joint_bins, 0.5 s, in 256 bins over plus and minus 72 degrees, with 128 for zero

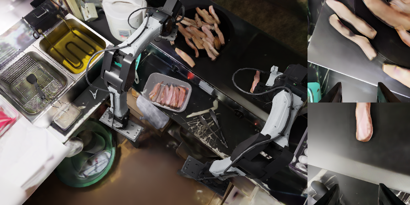R joints -5 98 87 -59 -5 -14, 395 -249 236, 35 6 -93, 17 -99 0, 41. L joints -1 104 94 -51 -7 -11, 452 243 251, 48 11 -87, 21 -98 -1, 37. Camera -101 -14 1007, 28 17 -94, 51 -86 0

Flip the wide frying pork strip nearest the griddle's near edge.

128 128 128 128 128 128 109 128 127 127 128 128 128 100
